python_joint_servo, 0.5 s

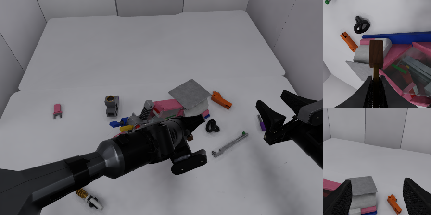R joints 9 49 -25 -14 -15 6, 299 -227 329, 95 29 -10, 30 -95 9, 57. L joints -56 102 -75 42 29 81, 338 -44 195, 61 -34 -72, -7 87 -48, 6. Camera 7 37 688, 63 -5 -77, -8 -100 0
right.servo_j([0.155, 0.854, -0.438, -0.240, -0.259, 0.108])
right.gripper.move(0.057)
left.servo_j([-0.973, 1.773, -1.303, 0.730, 0.515, 1.421])
left.gripper.move(0.006)

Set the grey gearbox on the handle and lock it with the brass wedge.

right.servo_j([0.136, 0.887, -0.397, -0.636, -0.534, 0.155])
left.servo_j([-0.965, 1.591, -1.228, 0.499, 0.554, 1.323])
left.gripper.move(0.000)
